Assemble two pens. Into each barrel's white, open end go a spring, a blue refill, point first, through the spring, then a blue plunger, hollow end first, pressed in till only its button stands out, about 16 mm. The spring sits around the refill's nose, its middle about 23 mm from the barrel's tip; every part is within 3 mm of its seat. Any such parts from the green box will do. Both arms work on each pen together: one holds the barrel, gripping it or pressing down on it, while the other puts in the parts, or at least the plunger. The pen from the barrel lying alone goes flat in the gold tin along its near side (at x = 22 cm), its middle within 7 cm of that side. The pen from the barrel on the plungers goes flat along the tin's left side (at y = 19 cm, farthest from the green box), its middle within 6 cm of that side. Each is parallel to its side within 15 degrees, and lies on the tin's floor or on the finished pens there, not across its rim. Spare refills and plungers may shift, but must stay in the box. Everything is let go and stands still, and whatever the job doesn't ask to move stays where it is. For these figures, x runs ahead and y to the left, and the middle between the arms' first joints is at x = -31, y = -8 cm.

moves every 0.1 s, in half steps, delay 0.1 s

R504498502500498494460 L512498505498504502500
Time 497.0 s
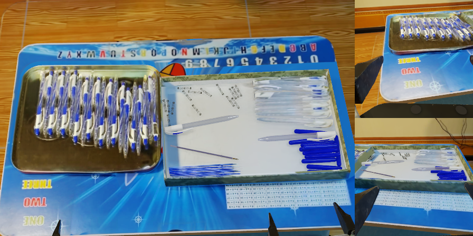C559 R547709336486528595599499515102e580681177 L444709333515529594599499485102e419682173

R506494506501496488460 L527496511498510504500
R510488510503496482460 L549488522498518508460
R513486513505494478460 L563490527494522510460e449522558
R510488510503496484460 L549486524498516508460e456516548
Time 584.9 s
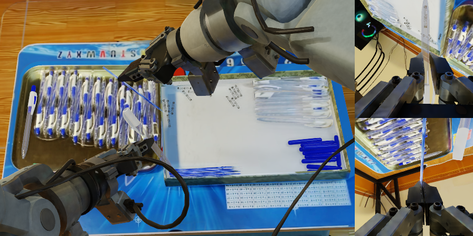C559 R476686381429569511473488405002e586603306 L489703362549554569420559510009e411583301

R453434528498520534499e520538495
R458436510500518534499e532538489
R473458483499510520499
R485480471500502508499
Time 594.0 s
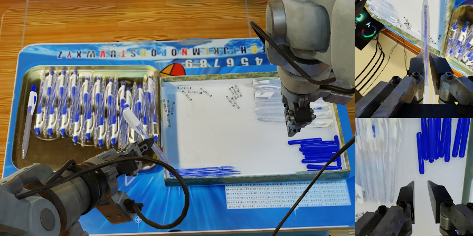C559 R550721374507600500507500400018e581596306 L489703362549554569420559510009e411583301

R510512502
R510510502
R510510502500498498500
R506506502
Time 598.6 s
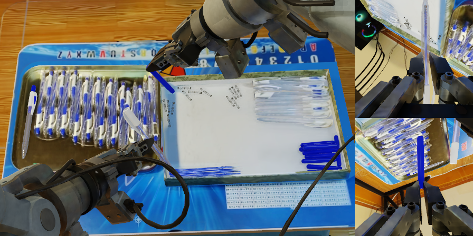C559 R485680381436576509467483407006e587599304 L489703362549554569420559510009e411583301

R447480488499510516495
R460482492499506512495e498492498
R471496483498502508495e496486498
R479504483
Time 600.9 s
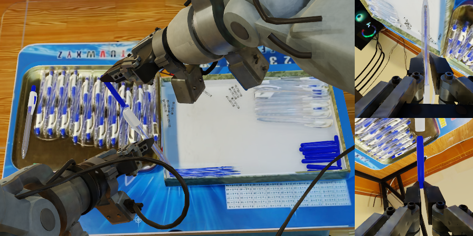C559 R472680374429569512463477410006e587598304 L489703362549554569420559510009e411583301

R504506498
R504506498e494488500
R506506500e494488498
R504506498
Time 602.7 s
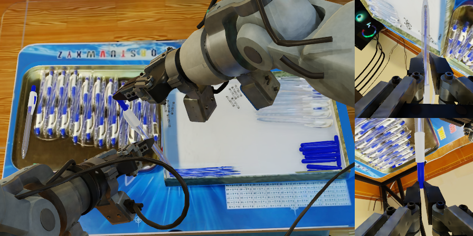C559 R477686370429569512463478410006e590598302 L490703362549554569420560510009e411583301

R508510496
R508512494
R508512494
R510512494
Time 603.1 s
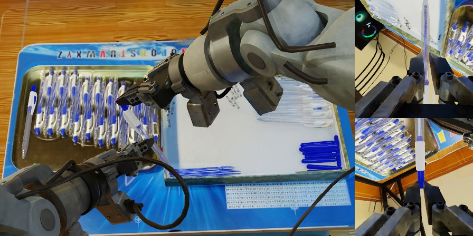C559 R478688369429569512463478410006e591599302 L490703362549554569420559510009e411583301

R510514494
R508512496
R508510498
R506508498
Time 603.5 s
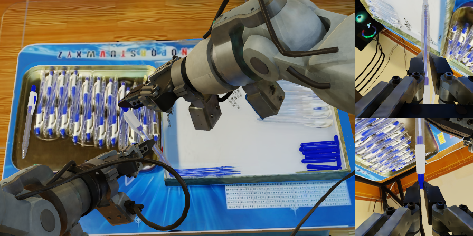C559 R478689369428569512463478410006e592599302 L490703362549554568420560510009e411583301

R504506498
R504506500
R504504500
R504504500
R502504500
R500500502500500498514
R496494504500500500513
R500482506500500500510
R498466508 L500502496
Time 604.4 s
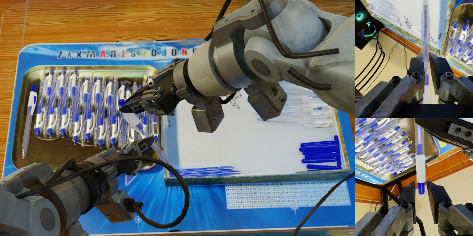C559 R480690368430570512462477410017e592599301 L489703362549554569420559510009e411583301

R515458523 L500502496
R534456538 L502502496
R554464544 L498504498496498498492
R564470535 L494506498492494498492e480506493
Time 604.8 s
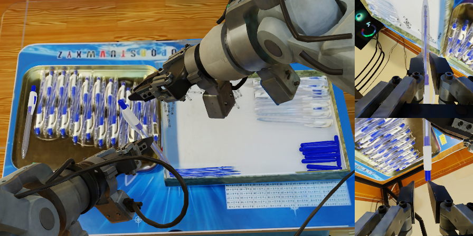C559 R486684373429570511463477410018e594597300 L489703362548554569420560509009e410583300

R555476525 L494502500492494498492e478506493
R555478521 L494502500488490495492
R557478517 L486508501480486493492
R549480516 L480508505476480491492
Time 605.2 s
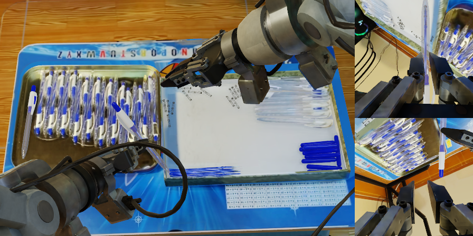C559 R499682376430570511463477410018e598596297 L486705362545561566422562496009e406583298

R531480513 L476506509474478491492
R510484508 L476508507472478491492
R500486508 L476506511474476491492
R494488504 L476506511474476491492
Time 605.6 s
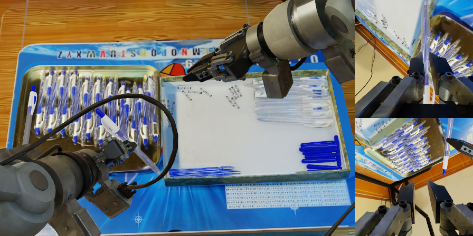C559 R504681377430570512462477410018e600596295 L481708362538571559428563470009e401583296

R494488504 L476506509472476491492
R494488504 L474506511472476491492
R494488504 L477506513474476491492
R494490504 L475506513474476491492
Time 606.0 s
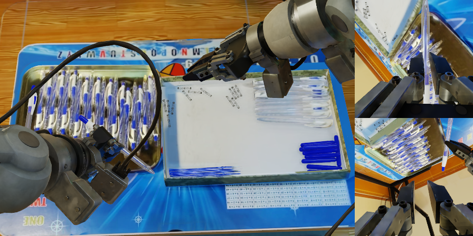C559 R504681377429570512462477410018e600595295 L475711363533581549439557445009e397584294

R496494502 L474508511474476491492e478518493
R496496500 L472510511474476491492e480522495
L474512509471476489492
L474510511472476491492
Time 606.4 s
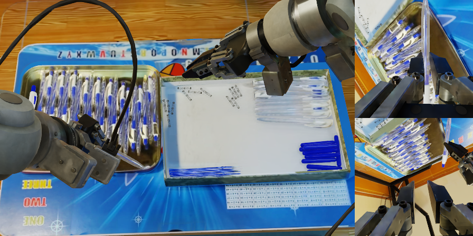C559 R504680378429569512462478410018e600595295 L471713363531587538452548427009e394586293

L473510513472476491492
L473510513474476491492
L471512513474476491492
L472512511472476491492
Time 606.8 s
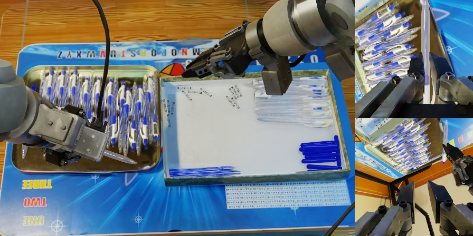C559 R503680378429569512462478410018e600595295 L465716363531592522470531410009e394590294

L471512513472476491492
L473516515472476491492
L475524513472476493492
L482532511480482495492e503544516
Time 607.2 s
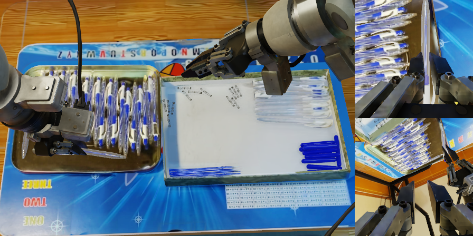C559 R503680378429569512462477410018e600595295 L460719364535593507488511401009e394595296

L488532511488488497492e498540510
L494528504492492496492
L496522504494492498492
L498518502494494498492
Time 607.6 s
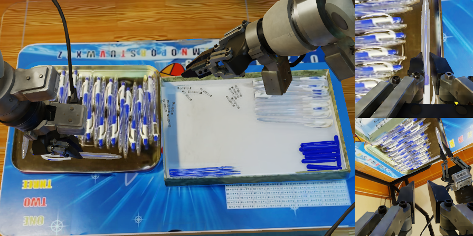C559 R503680378429569512462477410018e600595295 L458725365536593503495505400009e395602298

L500516502494496498492
L498516502
L500516502496496500492
L502516500496496498492
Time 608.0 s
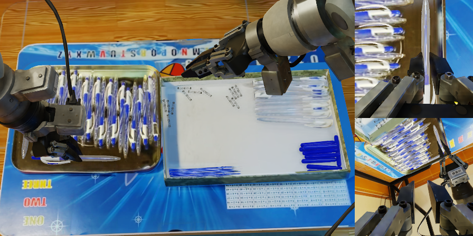C559 R503680378429569512462477410018e600595295 L457728365537593500498501400009e396604299

L502510502
hold
hold
hold
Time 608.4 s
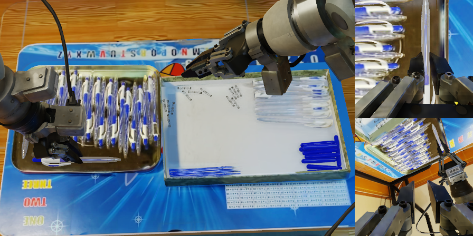C559 R503680378429569512462477410018e600595295 L457729365538593500499500400009e396605300

hold
L502500500500500500514
L502500500500500500511
L500500500500500500509
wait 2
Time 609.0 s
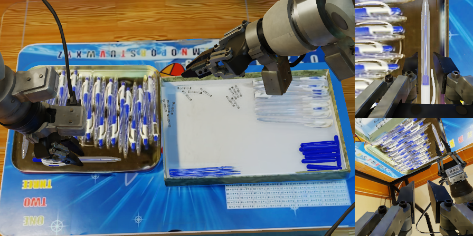C559 R503680378429569512462477410018e600595295 L458729365538593500499500400019e396605300

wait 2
L500488500
L500478500
L500454502
L498436504
L499420522
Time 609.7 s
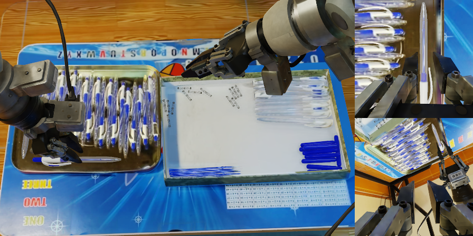C559 R503680378429569512462477410018e600595295 L458722365537593499499500400019e396601299

L500414536
L498414550
L501414556e512488505
L498428550e512496505
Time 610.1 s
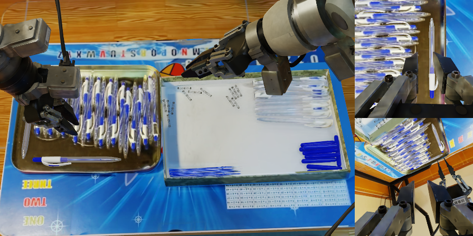C559 R503680378429569512462477410018e600595295 L458708371538593499499499400019e397596298

L500438544
L497468524
L499486514
hold
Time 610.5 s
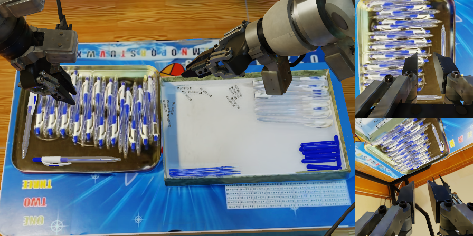C559 R503680378429569512462477410018e600595295 L458698377538593500499500400019e398595299

hold
hold
hold
hold
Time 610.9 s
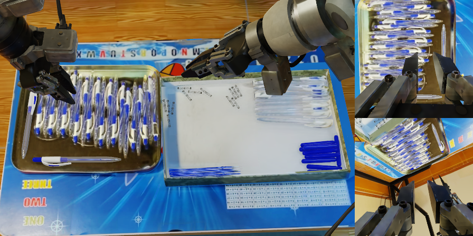C559 R503680378429569512462477410018e600595295 L458698377538593500499500400019e399595299

hold
hold
hold
hold
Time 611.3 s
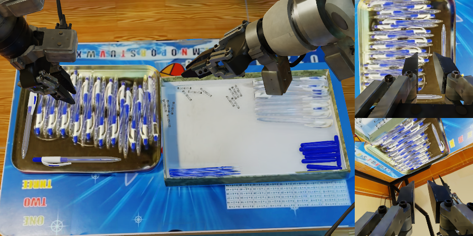C559 R503680378429569512462477410018e600595295 L458698377538593500499500400019e399595299

hold
hold
hold
hold
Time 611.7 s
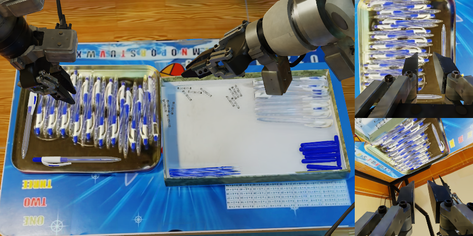C559 R503680378429569512462477410018e600595295 L458698377538593500499500400019e399595299

done
